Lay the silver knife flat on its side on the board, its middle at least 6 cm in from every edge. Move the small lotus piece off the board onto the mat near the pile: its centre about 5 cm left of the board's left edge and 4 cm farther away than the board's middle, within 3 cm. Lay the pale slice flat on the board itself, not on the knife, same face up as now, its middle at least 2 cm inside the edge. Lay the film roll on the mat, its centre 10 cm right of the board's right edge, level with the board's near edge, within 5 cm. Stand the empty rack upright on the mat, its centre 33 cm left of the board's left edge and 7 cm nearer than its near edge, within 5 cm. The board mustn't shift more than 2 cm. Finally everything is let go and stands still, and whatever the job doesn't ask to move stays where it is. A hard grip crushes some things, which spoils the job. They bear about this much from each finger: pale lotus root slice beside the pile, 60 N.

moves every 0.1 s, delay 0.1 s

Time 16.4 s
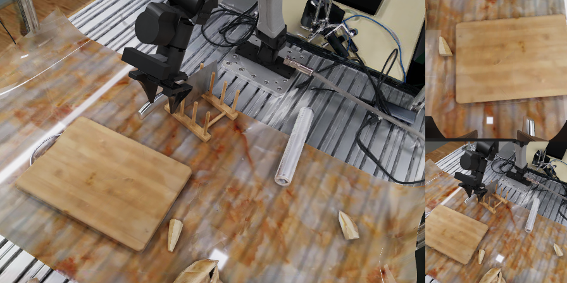C553 R491661396478587455415505552054

R514486544501501491505
R519489546501501490505
R521491553501502488500
R518490543500501490500
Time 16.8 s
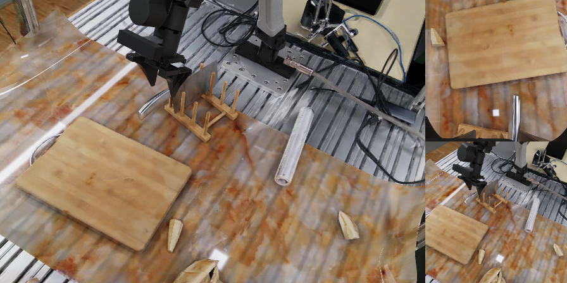C553 R491660408482589458419511558059

R522494542499501491500
R528499540498501491500
R532502543498501490500
R524498534497500492500
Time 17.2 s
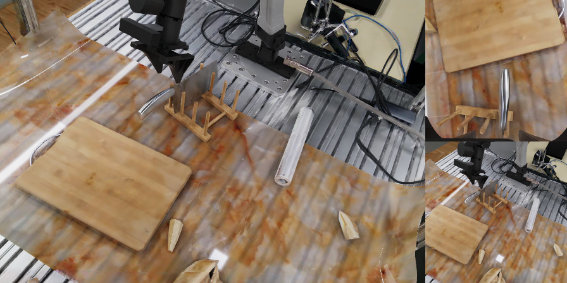C553 R496663420487591460424517563059

R520497528497500494500
R521498523497499494500
R523499522497499494500
R521497521496500495500
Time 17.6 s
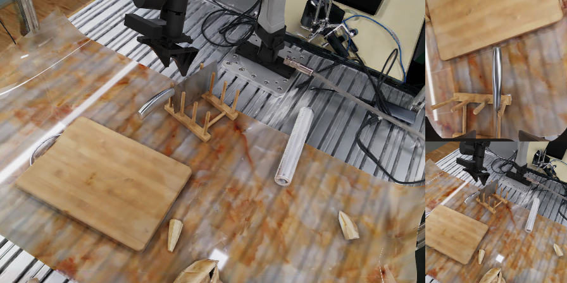C553 R498665426490591461427520565059

R519496518496499496500
R518495515496499497500
R516494512496498498500
R516495512496498498500
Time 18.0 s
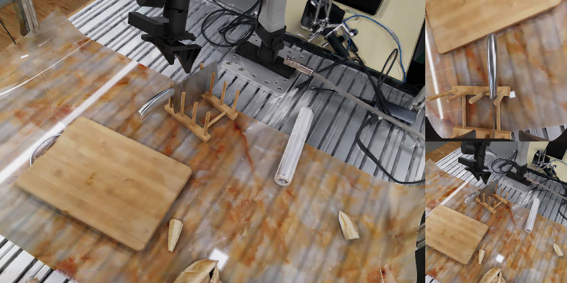C553 R500667430492591460430523567059

R515494512496498498500
R514495512497498498500
R513494509497498499500
R513493507497498499500
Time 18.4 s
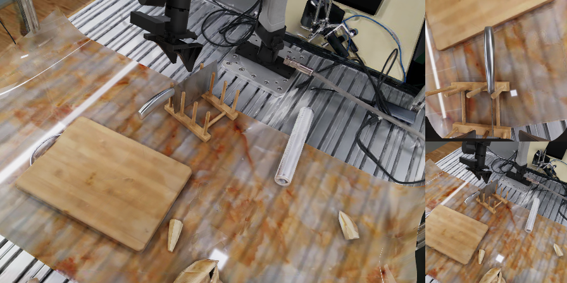C553 R501668432493592460431524568059

R512492506496497499500
R511491505496497500500
R512492505496497500500
R512492505497498500500
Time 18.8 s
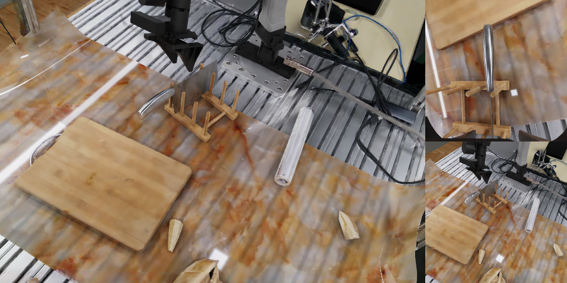C553 R502667433494591460430525567059

R509493503497498500500
R506495502
R505500502
R504502502
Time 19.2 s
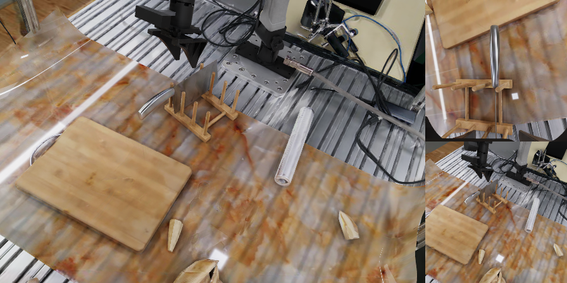C553 R503665433493590457429526565059

R503502501
hold
hold
hold
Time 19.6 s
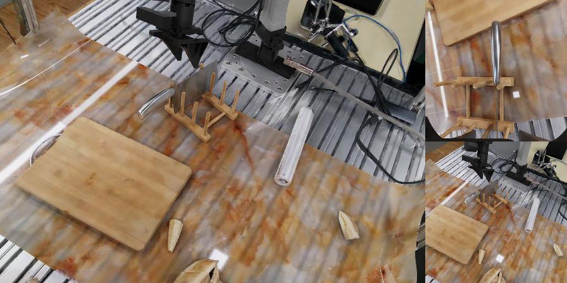C553 R505666434495590457429527565059

hold
R496511491
R493519484500500499500
R490524481
R489527480
R492528483
R493525485
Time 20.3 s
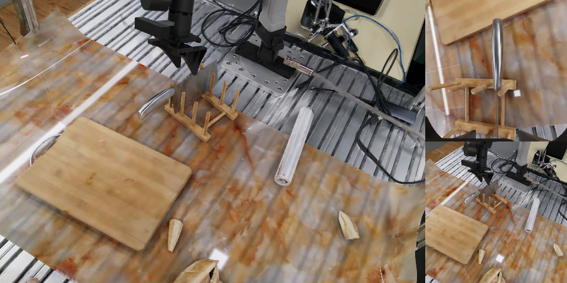C553 R505672431497590457429528564059

R492521486
R490516487
R491515489500501502493
R492516490500501502493
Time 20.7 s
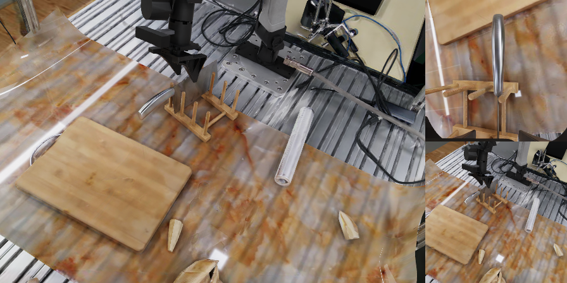C553 R504675429496590457428528564055

R494517490
R495519491
R495518491
R494515491
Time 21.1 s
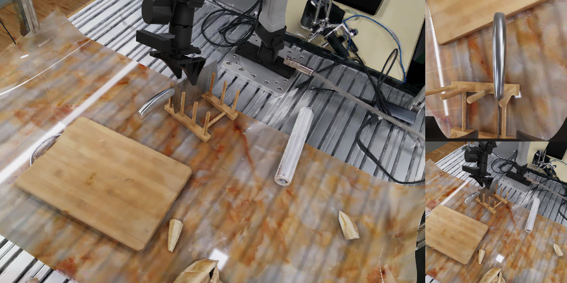C553 R505678429497590457428528563052

R493512492
R492510492
R492510493
R493510494
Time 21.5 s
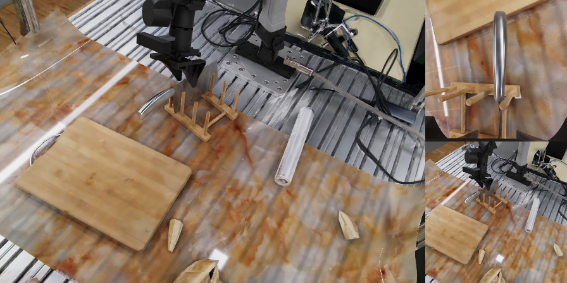C553 R505678428496590456428528563052

R494510494
R495508495
R495504497
R496502500
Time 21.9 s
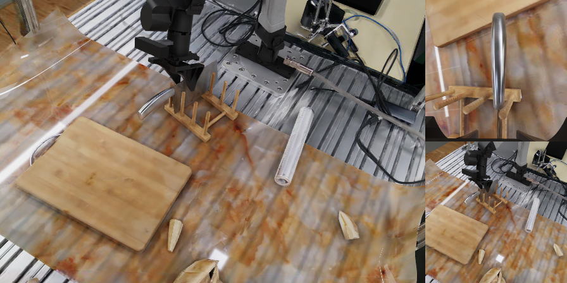C553 R504680426496590456428528564052

R497501501
hold
hold
hold
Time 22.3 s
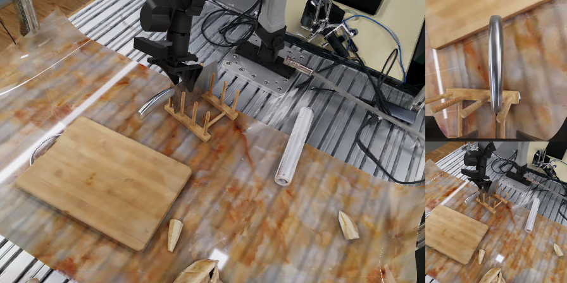C553 R503681427495590457429527565052

hold
hold
R501499500500500499460
R501499500500500499460
R500499500500500500462
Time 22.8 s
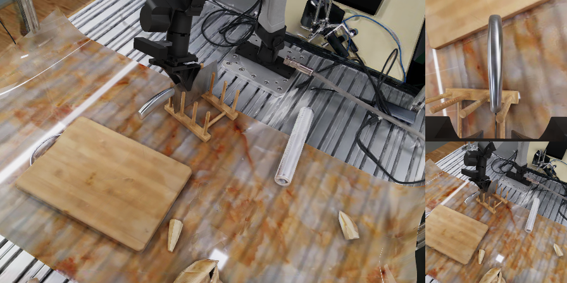C553 R503681426495590457429527565009

R500499500500500500484
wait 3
R500492500
R501486500
R500475500
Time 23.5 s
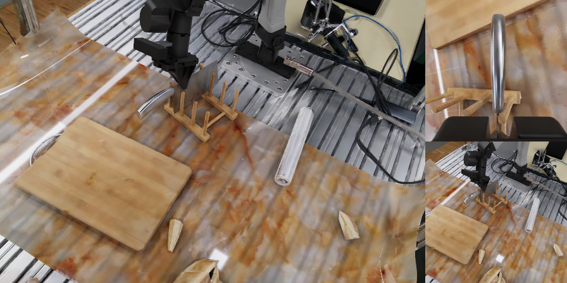C553 R503681427495590457429527565002

R500465501
R498454500
R498448501
R500444503
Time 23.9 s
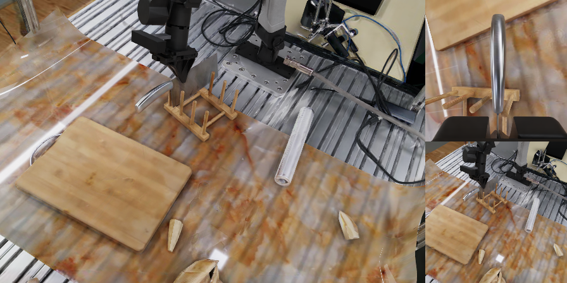C553 R502672426495591459429526566002

R503443505
R504444508
R505445510
R507462509
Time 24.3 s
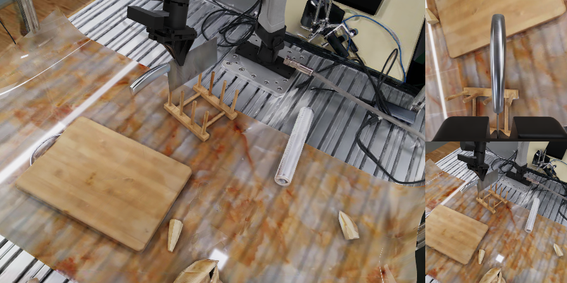C553 R500656426492590458429525566002

R508479507499499497499
R510494506500498495499
R508495504500498496499
R505494502
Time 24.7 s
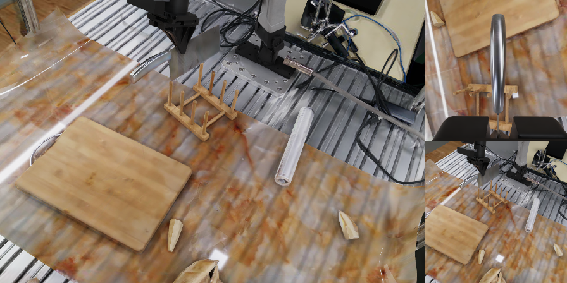C553 R501653428495591459429525566002

R503492501
R501491500497499501499
R501492498497499501499
R501494497497499501499
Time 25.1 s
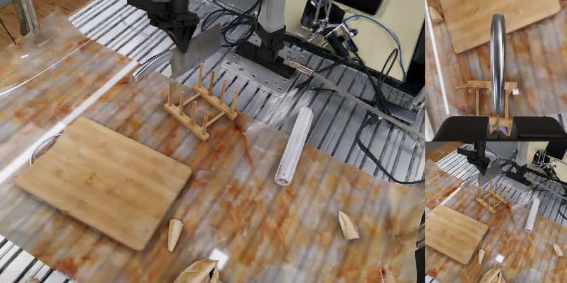C553 R501652429495591460429526566002

R502494497497499500499
R502496497
R502496498
R501497499
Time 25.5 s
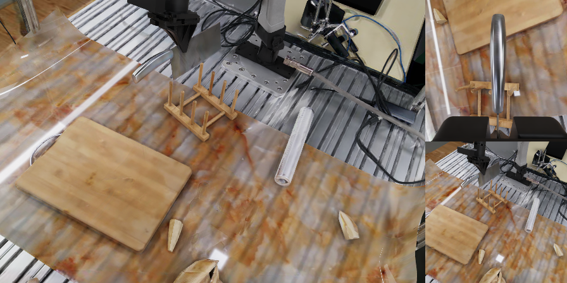C553 R501651428496591458429527565002

R501498500
R500498500
hold
hold
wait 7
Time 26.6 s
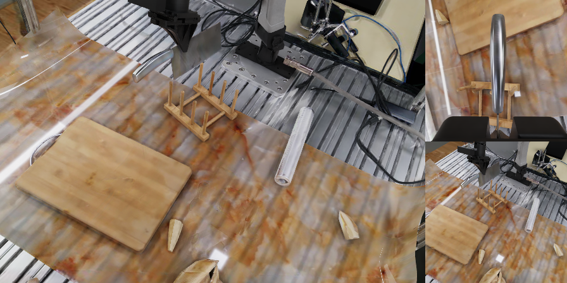C553 R502651428496590457429527565002

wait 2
R493494488496507499499
R486489476492513498499
R487490475492513498499
R483492468490516496499
R479496462489519494499
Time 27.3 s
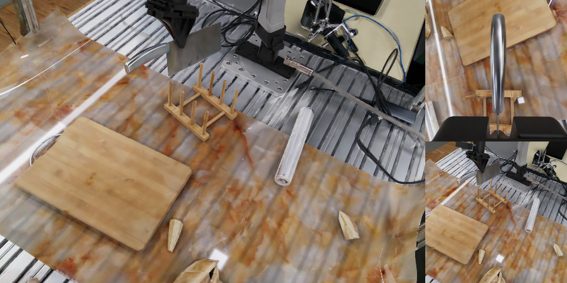C553 R499644424489587451437532571002

R480500465491516494499
R477499459489517495499
R476499455488518494499
R479501461490515495499
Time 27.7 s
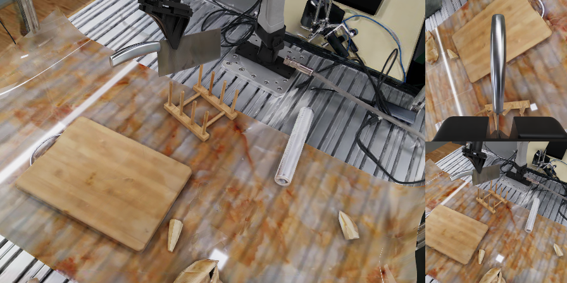C553 R495641417484583447448539576002

R475502456488517495499
R473503453487519495499
R469507447485522494499
R465510443484524495499
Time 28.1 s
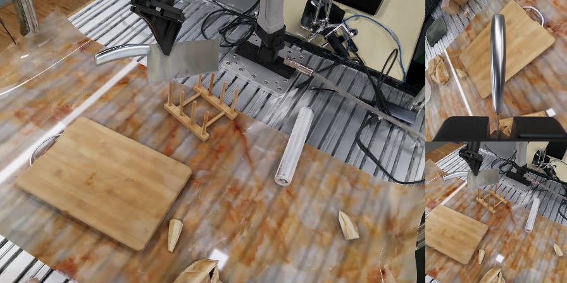C553 R490639406478577440464550579002

R463517444484525496499
R462524446484526496499
R468528458489521496499
R468535460490521496499
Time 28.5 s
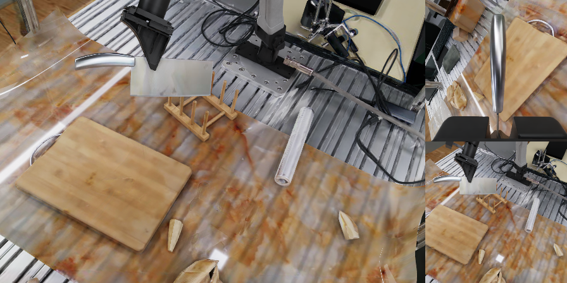C553 R484640395469570436479561576001

R467537460489521497499
R470535463490520498499
R470539461489520498499
R469540460488520499499
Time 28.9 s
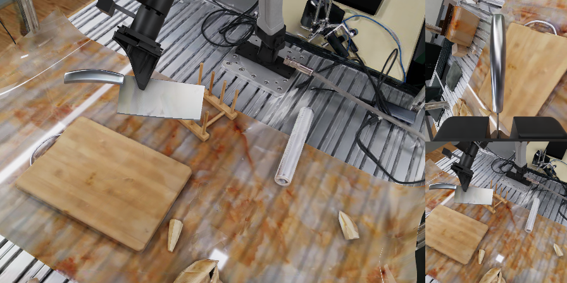C553 R479648387462567436493567574001

R469540461488520499499
R468542461488520499499
R468543461487521499499
R470541463487521500499
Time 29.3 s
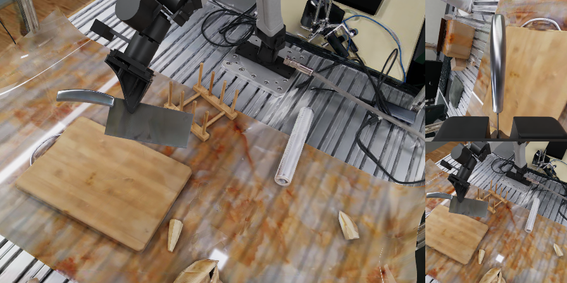C553 R473660377453563438508573568001

R471542463487521500499
R471541464486521501499
R472539465486520501499
R476538471488517501499
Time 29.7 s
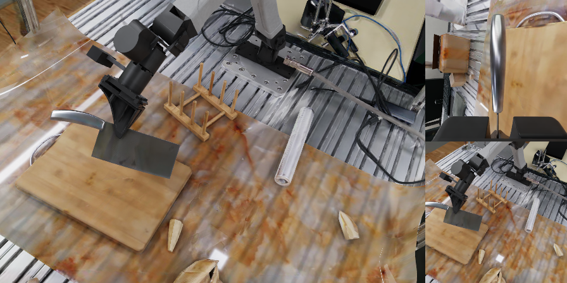C553 R468669369446560440517577561001

R479535477490514502499
R482530482491512503499
R484524484492510503499
R487521487493508503499
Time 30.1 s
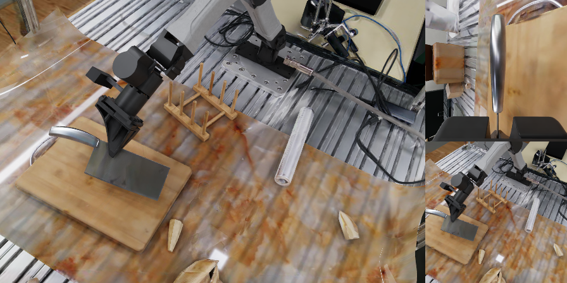C553 R465678365443558442523579557001

R489520488494506503499
R491519489494505503499
R492519490494505503499
R492518490495505503499
